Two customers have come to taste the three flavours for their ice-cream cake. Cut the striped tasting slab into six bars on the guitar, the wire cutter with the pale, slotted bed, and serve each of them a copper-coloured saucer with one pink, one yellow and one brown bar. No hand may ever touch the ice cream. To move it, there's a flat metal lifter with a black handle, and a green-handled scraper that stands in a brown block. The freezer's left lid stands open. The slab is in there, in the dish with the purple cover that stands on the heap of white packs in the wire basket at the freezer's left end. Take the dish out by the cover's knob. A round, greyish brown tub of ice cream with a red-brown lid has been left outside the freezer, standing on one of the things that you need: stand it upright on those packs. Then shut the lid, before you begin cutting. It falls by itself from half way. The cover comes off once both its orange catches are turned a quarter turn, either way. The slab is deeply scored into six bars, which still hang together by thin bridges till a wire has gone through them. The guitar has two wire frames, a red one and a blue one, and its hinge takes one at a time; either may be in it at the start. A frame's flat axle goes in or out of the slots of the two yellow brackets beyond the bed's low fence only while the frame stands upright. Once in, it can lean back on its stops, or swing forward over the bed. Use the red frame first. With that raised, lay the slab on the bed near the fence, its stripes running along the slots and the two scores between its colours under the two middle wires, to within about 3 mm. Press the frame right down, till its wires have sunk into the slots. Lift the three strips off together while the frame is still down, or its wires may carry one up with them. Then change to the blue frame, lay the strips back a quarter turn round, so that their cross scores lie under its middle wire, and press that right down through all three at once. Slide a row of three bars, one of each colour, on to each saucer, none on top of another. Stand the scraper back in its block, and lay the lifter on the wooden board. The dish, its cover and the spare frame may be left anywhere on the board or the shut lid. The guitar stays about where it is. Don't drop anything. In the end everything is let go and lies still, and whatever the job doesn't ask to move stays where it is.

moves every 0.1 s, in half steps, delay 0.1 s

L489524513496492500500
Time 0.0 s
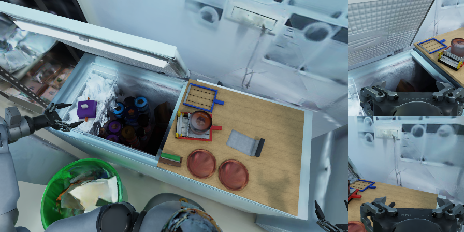C566 R644692257500526597600498501103e585710127 L401691342562557554565502424103e374682219

L476548526494486500500
L474558528492484499492e501474492
L474556528492484499492e501464492
L468566527490484501491
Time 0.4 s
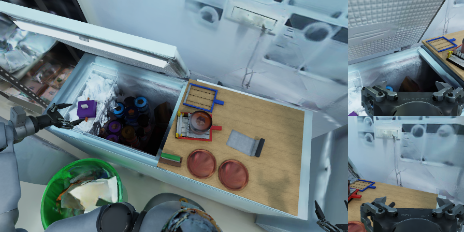C566 R644692257500526597600498501103e585710127 L397700347557559558572499430099e374681219

L468562527490484501495
L470560529492484501494
L472558530492484501500e499486510
L472558528492482501494e497482512
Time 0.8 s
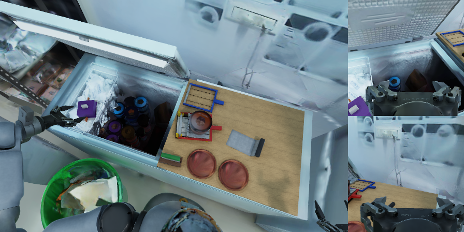C566 R644692257500526597600498501103e585710127 L391712353549562561580496440090e374679220

L468560527492482501500
L470562527492484501494
L470560529492484501495
L470558529492484501493
